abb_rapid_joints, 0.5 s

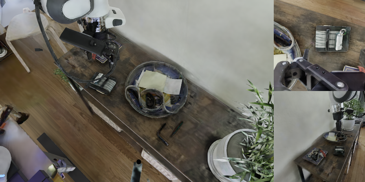R joints 15 10 -22 -121 0 122 -23, 522 -72 175, -16 -4 -99, -27 96 0, 88. Camera 307 -437 728, 35 29 -89, 65 -76 1
MoveAbsJ [14.9,10.2,-22.1,-120.6,0.2,122.1,-23.4], vmax, fine, tool0;
g_MoveTo 88.2;

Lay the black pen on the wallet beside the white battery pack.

MoveAbsJ [16.0,10.5,-22.6,-120.3,-0.5,120.8,-22.3], vmax, fine, tool0;
g_MoveTo 88.1;
